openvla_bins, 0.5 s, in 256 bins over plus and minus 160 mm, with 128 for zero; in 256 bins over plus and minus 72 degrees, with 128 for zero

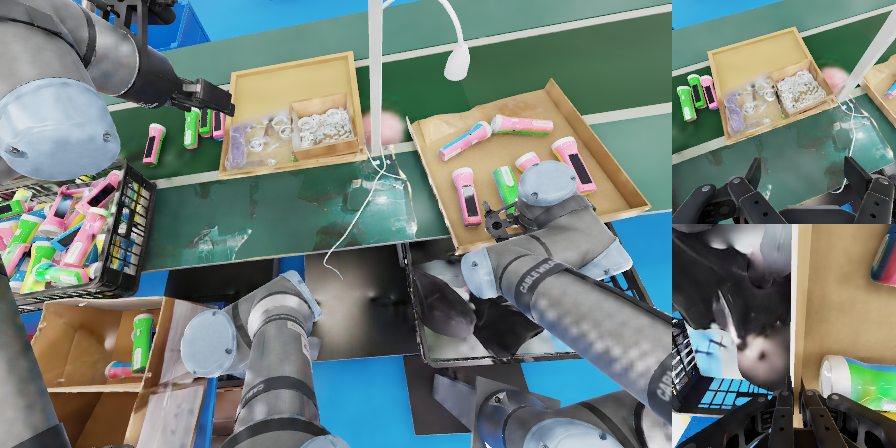R 491 25 705, 50 30 82, -18 -88 43, 7. L -220 -204 500, 26 -6 96, 95 19 -25, 88. Camera 751, -14 -40 -90

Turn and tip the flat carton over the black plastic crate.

183 123 118 124 117 104 0 128 128 128 128 128 128 255
